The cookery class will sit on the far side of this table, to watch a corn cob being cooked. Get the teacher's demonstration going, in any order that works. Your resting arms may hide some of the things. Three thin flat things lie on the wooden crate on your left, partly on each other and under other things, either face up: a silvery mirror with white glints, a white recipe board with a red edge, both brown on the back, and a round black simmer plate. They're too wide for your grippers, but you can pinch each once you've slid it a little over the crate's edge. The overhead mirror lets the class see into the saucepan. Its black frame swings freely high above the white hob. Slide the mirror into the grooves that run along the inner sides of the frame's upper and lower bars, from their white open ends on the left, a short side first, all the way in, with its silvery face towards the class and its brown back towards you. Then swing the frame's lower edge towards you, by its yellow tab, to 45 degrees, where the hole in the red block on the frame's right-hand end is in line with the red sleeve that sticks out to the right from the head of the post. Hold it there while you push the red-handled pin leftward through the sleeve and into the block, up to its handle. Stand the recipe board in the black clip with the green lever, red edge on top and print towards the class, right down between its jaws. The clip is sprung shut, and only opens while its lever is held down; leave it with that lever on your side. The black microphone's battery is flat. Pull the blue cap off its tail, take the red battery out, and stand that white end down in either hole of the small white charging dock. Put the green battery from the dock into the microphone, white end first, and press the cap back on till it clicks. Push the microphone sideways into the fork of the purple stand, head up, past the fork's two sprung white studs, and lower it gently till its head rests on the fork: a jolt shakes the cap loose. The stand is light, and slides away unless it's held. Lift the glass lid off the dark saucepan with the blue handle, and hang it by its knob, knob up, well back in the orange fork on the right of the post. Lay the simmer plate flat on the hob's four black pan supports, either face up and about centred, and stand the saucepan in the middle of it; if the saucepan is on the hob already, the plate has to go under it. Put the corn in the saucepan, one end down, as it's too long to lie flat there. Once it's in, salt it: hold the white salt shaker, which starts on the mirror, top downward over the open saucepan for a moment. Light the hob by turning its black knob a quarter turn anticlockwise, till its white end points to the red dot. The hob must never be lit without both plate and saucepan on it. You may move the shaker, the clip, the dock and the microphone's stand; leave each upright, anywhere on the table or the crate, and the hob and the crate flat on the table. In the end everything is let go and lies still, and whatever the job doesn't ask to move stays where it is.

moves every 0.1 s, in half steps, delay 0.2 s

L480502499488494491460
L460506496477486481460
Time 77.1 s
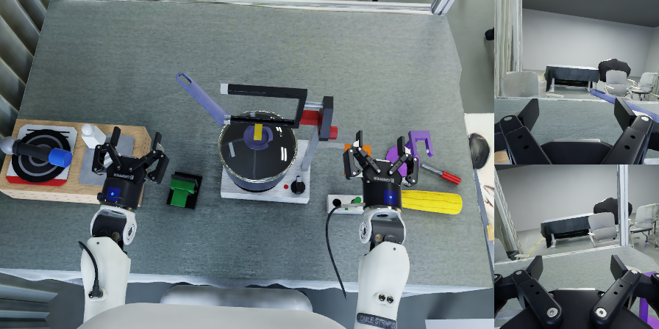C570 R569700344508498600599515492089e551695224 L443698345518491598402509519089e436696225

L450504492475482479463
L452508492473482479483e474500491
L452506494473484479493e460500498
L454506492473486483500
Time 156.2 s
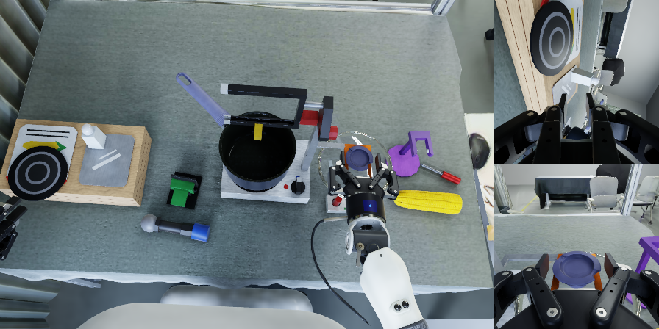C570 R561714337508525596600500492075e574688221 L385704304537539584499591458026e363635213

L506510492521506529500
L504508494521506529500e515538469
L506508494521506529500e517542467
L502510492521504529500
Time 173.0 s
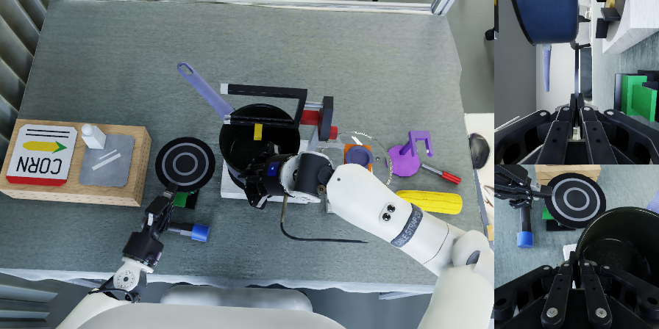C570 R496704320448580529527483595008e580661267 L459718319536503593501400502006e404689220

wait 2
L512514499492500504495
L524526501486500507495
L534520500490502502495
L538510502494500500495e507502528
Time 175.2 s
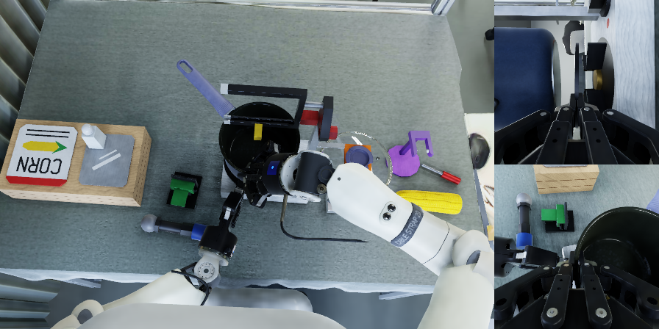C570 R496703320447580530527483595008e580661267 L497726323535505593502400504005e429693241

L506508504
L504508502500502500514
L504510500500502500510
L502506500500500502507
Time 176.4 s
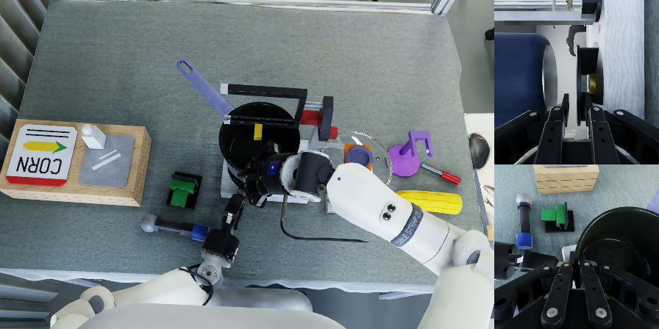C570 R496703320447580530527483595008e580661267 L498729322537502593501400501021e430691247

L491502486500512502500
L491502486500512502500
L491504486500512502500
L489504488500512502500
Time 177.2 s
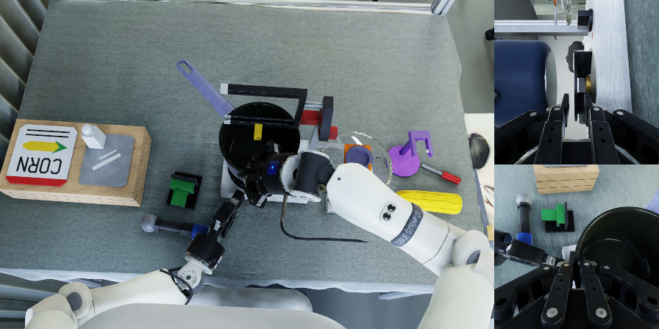C570 R496703320447580530527483595008e580661267 L495730317550503587501400502021e421689248

hold
R496522502500500502493 L494482490492500506500
R490544502498500506493 L487462481485500513500
R494546498 L465452484482500511500
R498532496 L448454490482500509500
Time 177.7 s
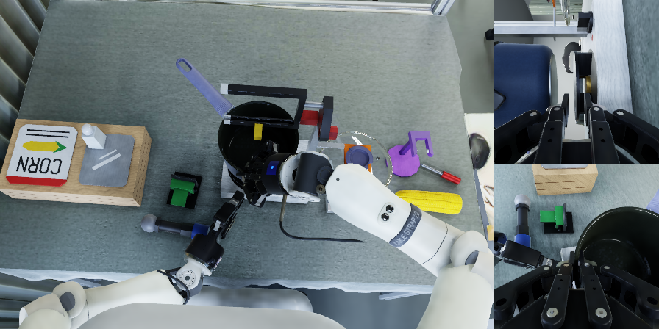C570 R495705321446578530528483594008e579662266 L495727316550508586505400507021e417688249

R500520500 L446462494486500509500
R500518498 L444464501492500508500
R502516498 L438466503494500506500
R502516498 L432464507494498506500
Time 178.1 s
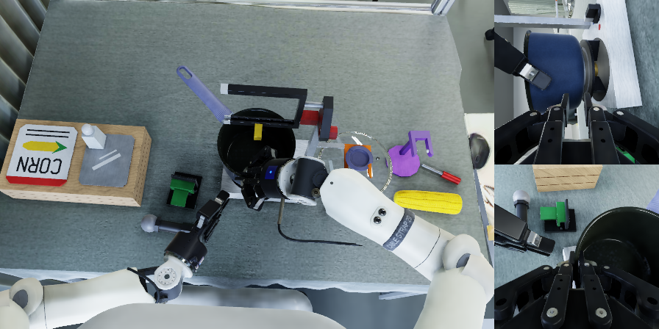C570 R495711321445578529528484595008e578664265 L486719313549521584511402518021e401681249

R502512500500500498519 L432468511494500510528
R500506498500500500519 L433468517497502514528
R502504498498500500515 L431470519499502516518
R504506498 L433470521501502520500
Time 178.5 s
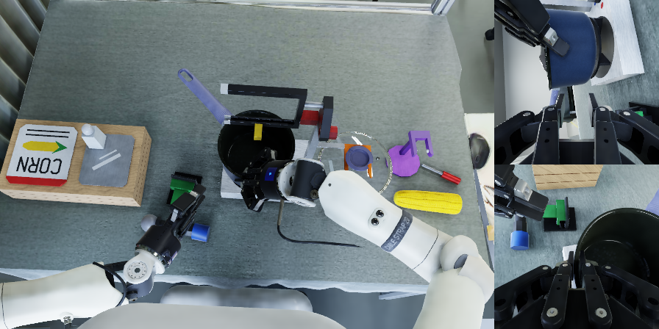C570 R495713321445578530528484595016e577665265 L473712314548528583517404523039e389672249

R504508498 L433474525501504524500
R504508498 L433472527503504524500
R504506496 L459482518503502514500
R502504498 L459486520499500514500
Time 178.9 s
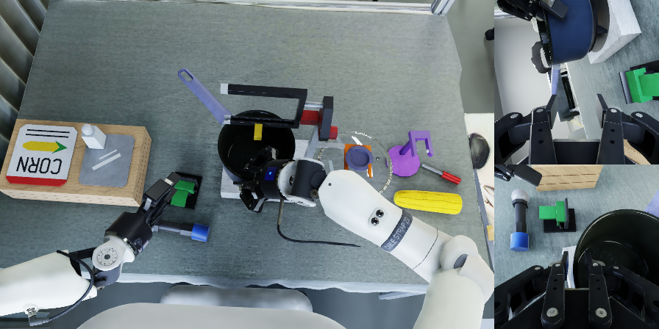C570 R494713321445578530528484595025e577665265 L459707318546535582531408522049e380661250

L447484524497502518500
L431474533499500522500
L459484520501500514500
L461486522499500514500
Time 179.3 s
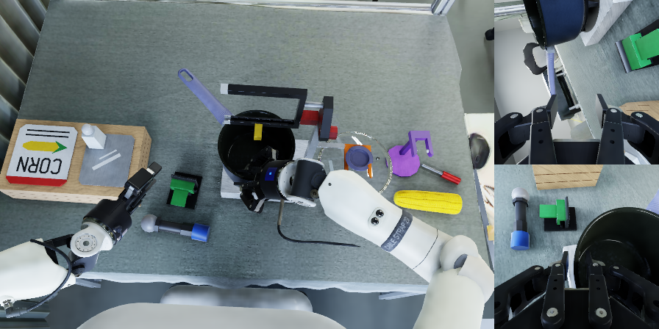C570 R495713321445578529528484595025e577665265 L449704323542541581542412523049e375653249

L449490528495500520500
L434482541495496524500
L436484541493496524500
L436486543493496524500
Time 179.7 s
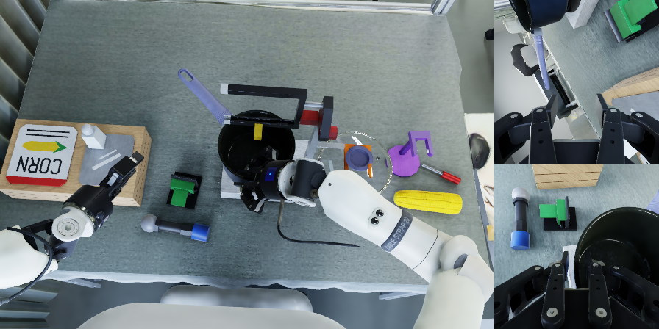C570 R495713321445578529528484595025e577665265 L440701327536549579553419526049e372646249

L440488541493494522500
L442490543493496522500
L440494543491498524500
L444494541493498522500
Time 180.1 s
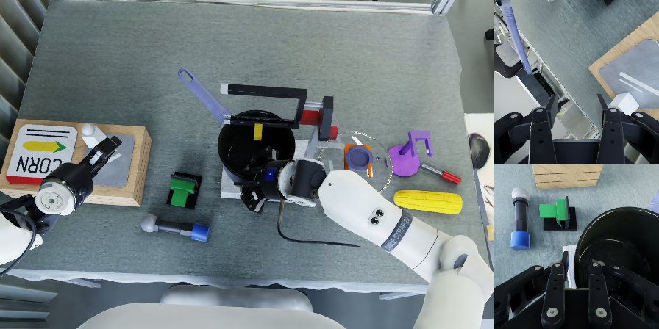C570 R495713321445578529528484595025e577665265 L427700335525559577565431532049e371640251

L446500538493502522500
L442508539493506526500
L449506532495506522500
L451510530495508522500
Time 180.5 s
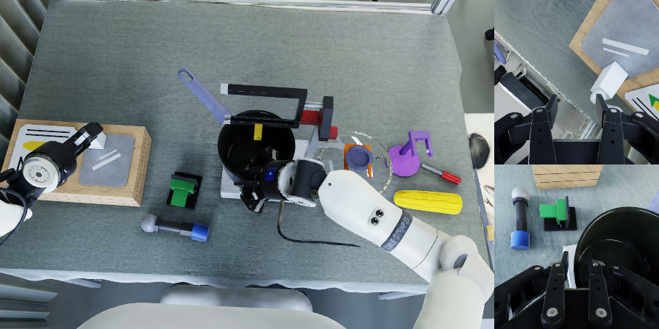C570 R495713321445578529528484595025e577665265 L416700343515567573576445535049e372637254

L443516533495514526500e511478526
L457512526497510518500e509478522
L457510528497514520500
L449522528495522524500
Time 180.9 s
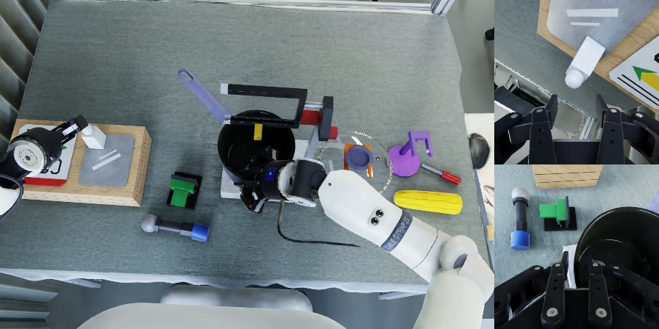C570 R495713321445578529528484595025e577665265 L405703349509572569586460531049e373634258

L439528529497522526500
L443528527497524526500
L447530526495524526500
L445530526495524526500
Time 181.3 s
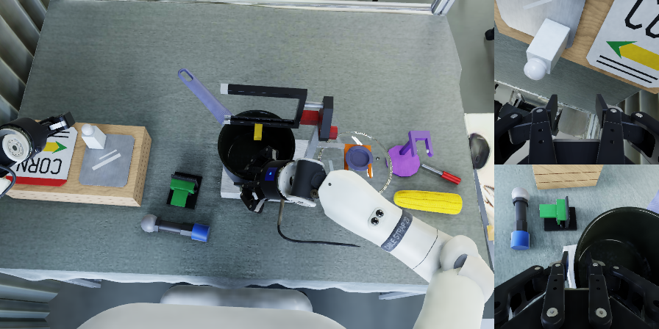C570 R495713321445578529528484595025e577665265 L395707354507575566596476517049e376633262

L451534526497524522500
L459534524497518518500e538508542
L469534517497514516500e540506542
L485510517501510512500
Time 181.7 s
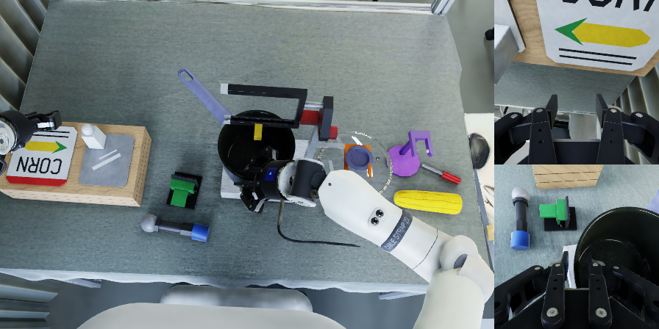C570 R495713321445578529528484595025e577665265 L384713359506577563600493500049e381635268

L495514512
L497520512
L498526508498502502500
L498522506e529512521
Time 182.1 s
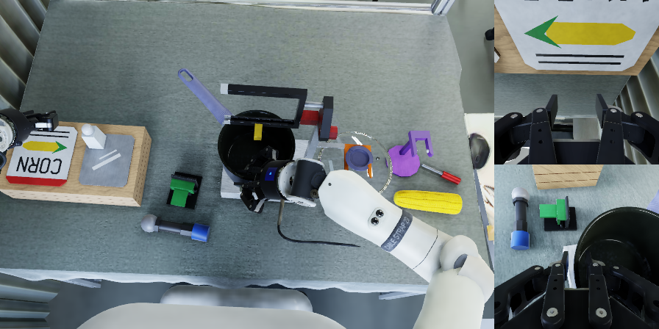C570 R495713321445578529528484595025e577665265 L381717362504578563600499494049e386637274

L500520506e527510519
L498512510
L500514508
L498520502498502502500
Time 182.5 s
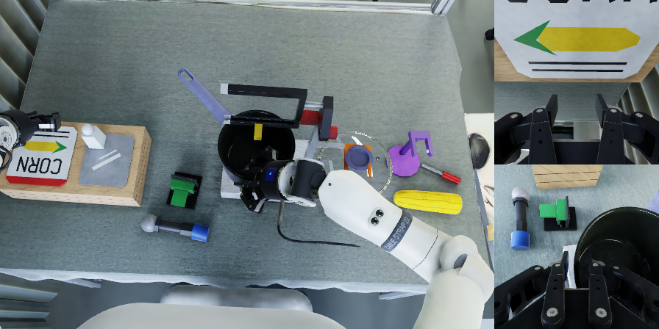C570 R495713321445578529528484595025e577665265 L380721364504578562600500494049e391640277

L500516502
L502510500
L502504498
hold
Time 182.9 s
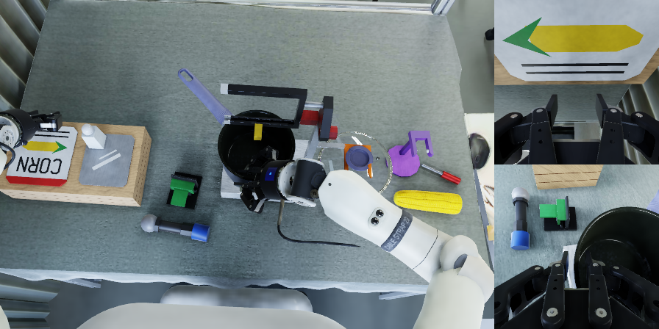C570 R495713321445578529528484595025e577665265 L380723365504578562600501493049e394644278

hold
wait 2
R508472496 L498510502
R514446491 L498520502
R522430489 L506530498
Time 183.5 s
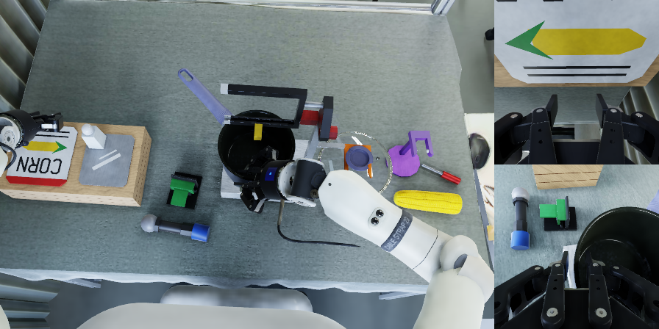C570 R495713320445578529528485595025e578664265 L380723365504578562600500493049e395645278

R527434481 L506530496
R537446472 L504520496
R544456464 L504512496
R548462460 L506510494
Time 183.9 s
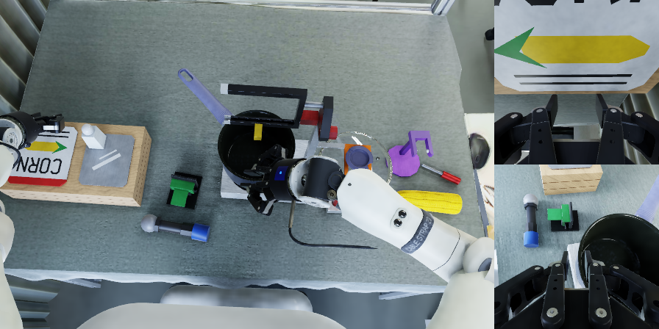C570 R499701316445578528527485595025e584660263 L380727366504578562600501493050e400651279

R556478461 L505510488e472474495
R565490467 L505510480
R569496467 L503510474
R541496480 L501510480
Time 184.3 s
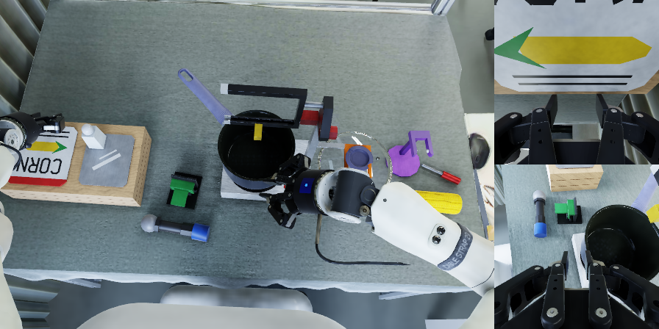C570 R509694308445578529528484595025e594655257 L380727365503577563600501494050e399651278

R541506482502502492540 L501510476
R555512478503504488540 L501510470
R557512479503504488531 L501510468
R551520486507508480512e515498471 L498510466
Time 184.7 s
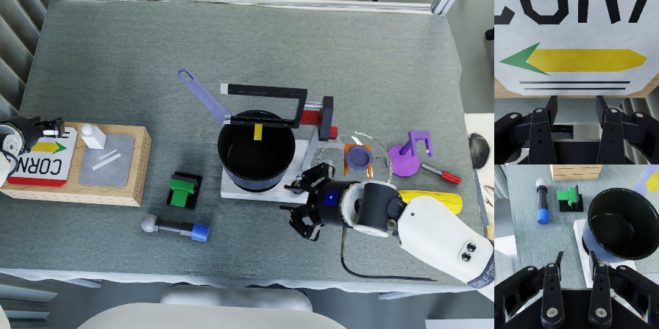C570 R520695303448580530528483595046e601651249 L380727363504577563600500493050e393645277

R552530490509510470500e505508480 L498510460
R548538488509510468500 L498508456e476468491
R548538490509510468500 L498508456e480468493
R551538488509508470500 L499490472
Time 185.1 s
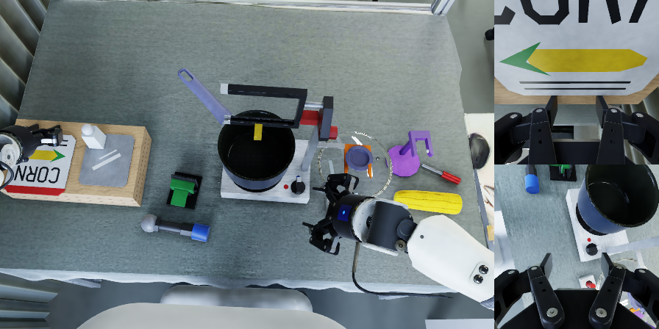C570 R531700301465586537529472591067e605650244 L380727357504577563600500493050e388640274

R556538491511506469500 L497470488
R538526492507502480500 L498470500
R538522492507498486500 L500470504
R556524497511496483500 L502470500
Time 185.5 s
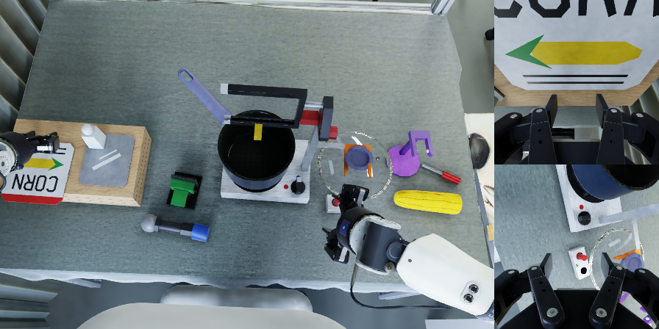C570 R542707300486588545527459587067e606651241 L379724353504579562600500493050e384634273

R566530493509496482500 L500464502
R568528495509490486500 L498478502499474482500
R570526497509486488500 L498494502498450462500
R578526496509488488500 L502502498498444456500
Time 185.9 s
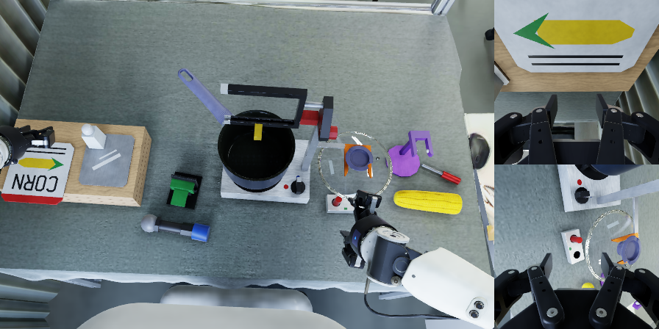C570 R553711300494585552518450584067e609648236 L379718353504578562600498497050e382630271

R546516494506494494500 L500506494497468474500
R548514496504492496500 L502504494497468474500
R556514503506484498500 L500502498498452462500
R578520502506484496500 L500504498498444456500
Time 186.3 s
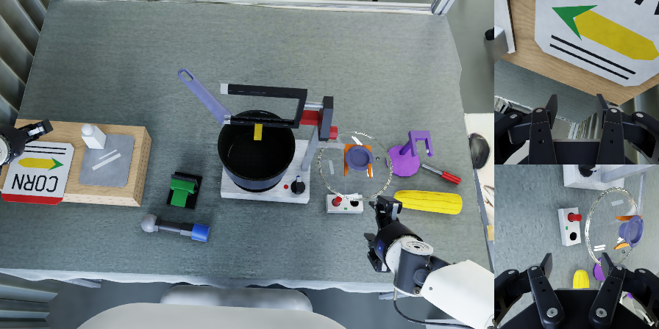C570 R564715300494582557508443582067e612642229 L379717353503578562592474528050e381631269

R548514500504492496500 L500504496497468474500
R548514502500496498500 L500504496497468474500
R556514509498490504500 L500502496498452460500
R577518513496490502500 L500504496498444456500
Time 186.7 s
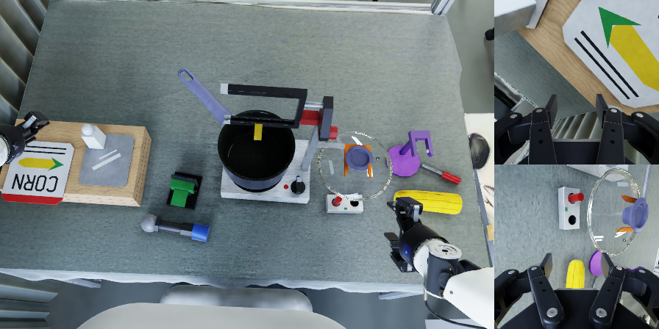C570 R575718301490580559500441580067e614637226 L379717353503578562569453555050e379633268

R548510510 L498506496497468476500e500502498
R543508516492500504500 L502504498497466472500
R551512522484502511500 L502498502498446458500
R557510531484504511500 L500500500498446458500
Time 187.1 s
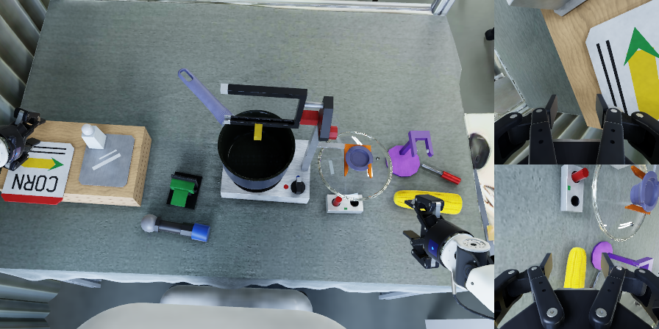C570 R586722302485582555497444582067e615635225 L379718353503579562534441573050e379635266

R552510536481504513500 L498506494496436450500
R552512540475508517500 L498504496495420438500
R542512542481508515500 L511500483502444450520
R530516541485506513500 L523494473510470465520
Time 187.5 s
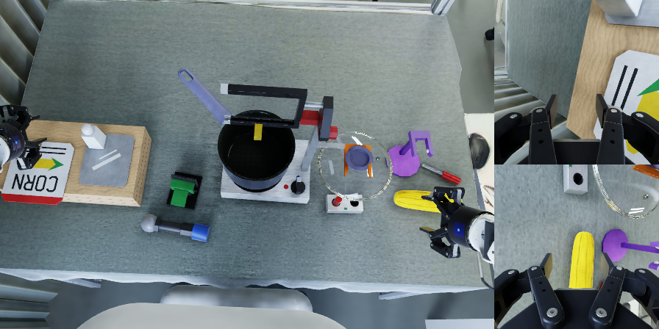C570 R597726306478588542504458591067e613638230 L379717353503578562475441577050e378637264

R508538534490504506500 L526494465511478471512
R492550534496502502500 L527492467511478471500
R485534519 L529492467511478471500
R492508508 L529492467511478471500
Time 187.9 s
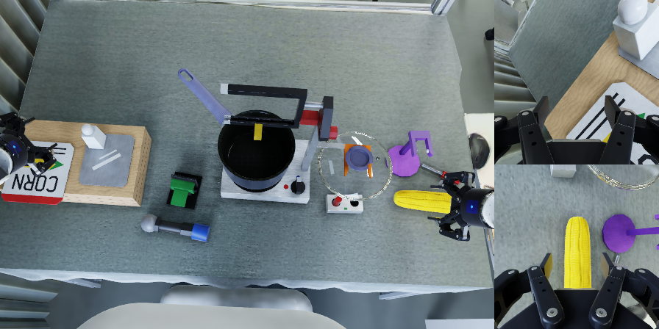C570 R603732313474590533510468594067e609644240 L384715349508572569442447562069e374638258

R500498504e503482512 L529492467511478471500
Re503478512 L529492467511478471500
R504494506 L529492467511478471500
R502494504 L531492469511478471500
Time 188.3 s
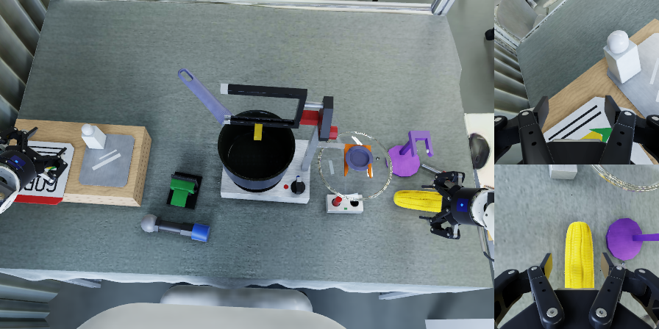C570 R601735314472590532511469595067e606646244 L390713343510564576422457546069e370638251

R498496504 L533494470511478471500
R500498502 L535496472511478471500
R500496504 L539500474511478471500
R500498504e501482512 L543502478511480471500
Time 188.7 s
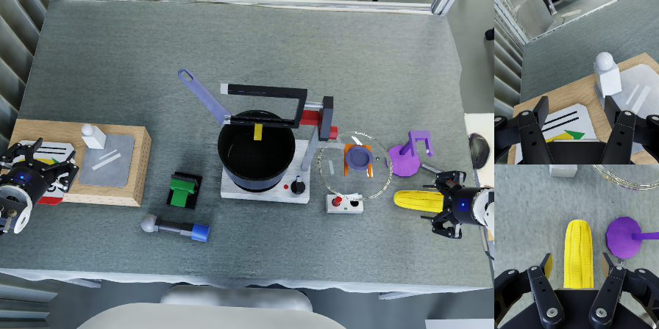C570 R601735314473591532510469595067e607645245 L397710338509554584408472528069e369640246

Re501480514 L547506482511482471500
R502496504 L545506486511482473500
L530506489505488486500
R502502496 L522508497502492490500
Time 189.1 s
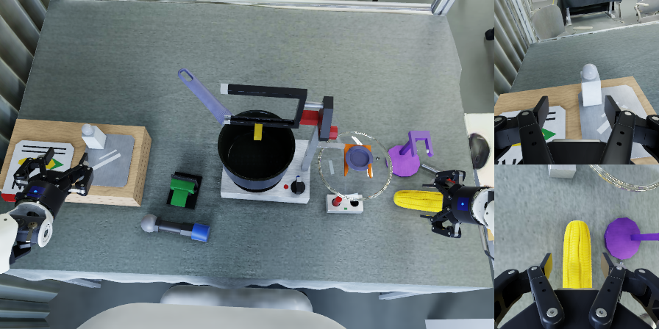C570 R601734315473590533510469594067e607643246 L404710335506544589401490512069e369644245

R502502496 L518508505503492488500
L517510511504494492500
L507512514
Re499486512 L505508516
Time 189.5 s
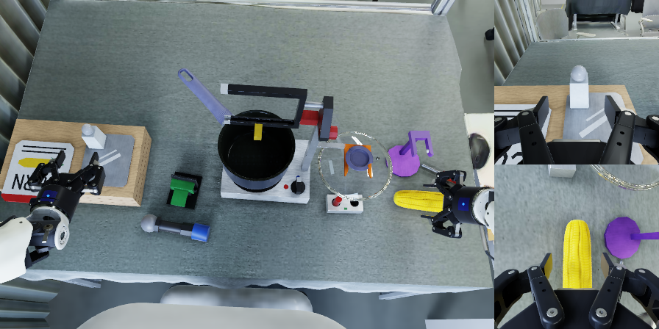C570 R602734315473591533510469594067e607643247 L409711335504541591400498505069e372649245

Re499484512 L505506516
R500498504 L505506514
R498500502 L505506514500500498500
R500504496 L505506512
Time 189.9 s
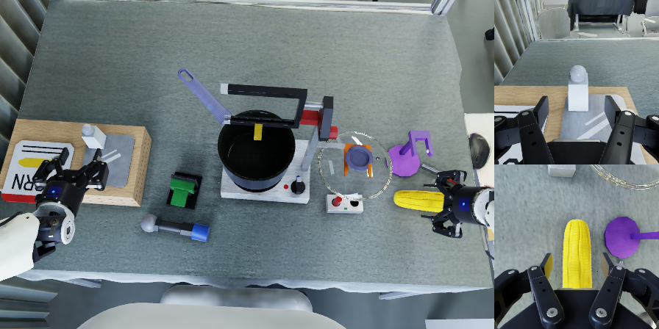C570 R602734315473590533510468594067e607641248 L409713338503541591400498504069e373652247

R500502496 L502502508
hold
hold
hold
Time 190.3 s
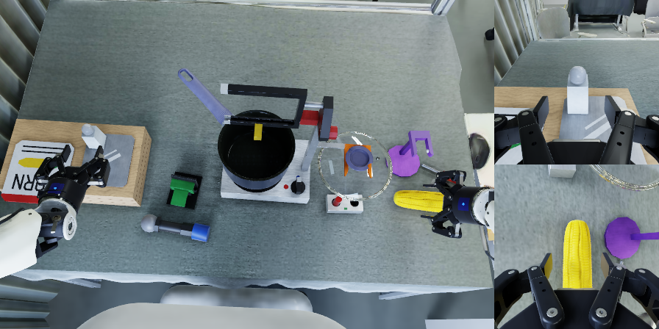C570 R601734315473590533510469594067e607641248 L410713340503541591400499504069e374653248

hold
R496514506 L503508516
R490528510 L503514530
R482534509 L506514534
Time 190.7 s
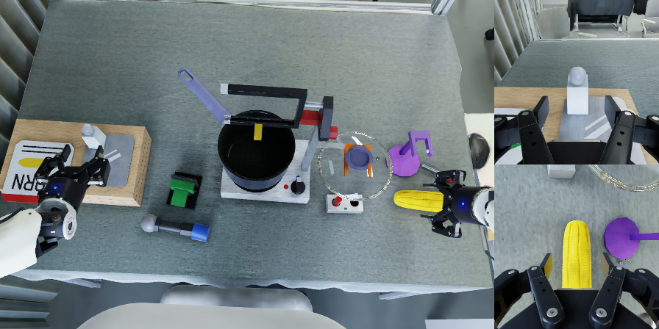C570 R601735315473590533510468594067e606641249 L410714340503541591400499504069e375653249

R486530505 L505512528
R490526504 L505510522
R494516500 L503506512
R494514498 L502506510
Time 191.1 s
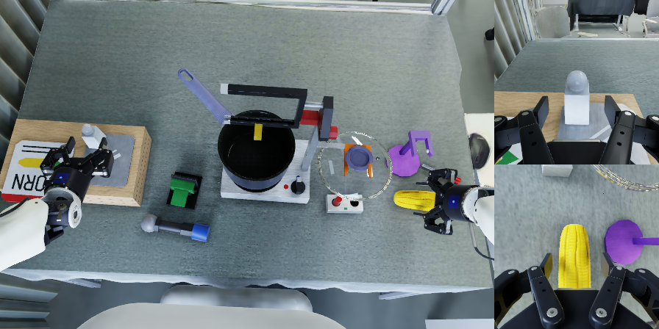C570 R599740318473590533511468594067e603645252 L410716346503541591400499504069e378656252

R496514500 L501508512
R494516500 L503506514
R494516500 L503506512
R494516500e489504515 L503506512
